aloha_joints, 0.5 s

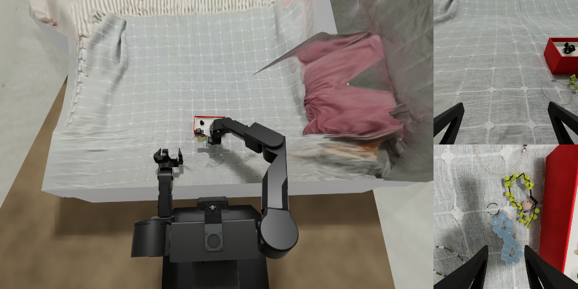R joints -74 11 102 -55 -69 35 54, 515 -11 43, 1 18 -98, 100 -9 0, 43. L joints -3 -5 1 105 5 -1 -31, 450 221 75, 94 -2 -34, -2 -100 0, 99. Camera -1 0 1235, 38 -3 -93, -4 -100 1
[-0.057, -0.081, 0.010, 1.827, 0.080, -0.014, -0.543, 0.99, -1.285, 0.190, 1.780, -0.959, -1.212, 0.612, 0.937, 0.43]

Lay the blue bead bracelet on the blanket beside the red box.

[-0.060, -0.084, 0.013, 1.827, 0.085, -0.016, -0.540, 0.99, -1.263, 0.163, 1.797, -0.893, -1.174, 0.634, 0.891, 0.42]
